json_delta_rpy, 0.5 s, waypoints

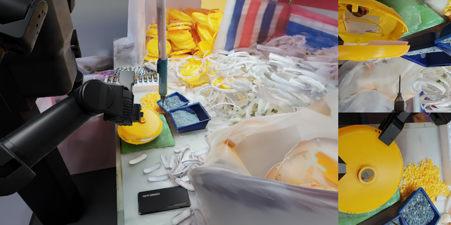R 231 -104 148, 16 65 -75, 97 -25 0, 0. L 191 21 90, 73 -65 -22, 16 -15 98, 18. Camera 226 -718 613, 18 79 -59, 97 -23 -1

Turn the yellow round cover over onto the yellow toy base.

{"right": {"position": {"x": 4.9, "y": 15.9, "z": -11.3}, "rotation": {"roll": 0.0, "pitch": -0.1, "yaw": 0.0}}, "left": {"position": {"x": -5.8, "y": 4.7, "z": -26.4}, "rotation": {"roll": -5.5, "pitch": -5.8, "yaw": 0.2}, "grip": 0.14}}
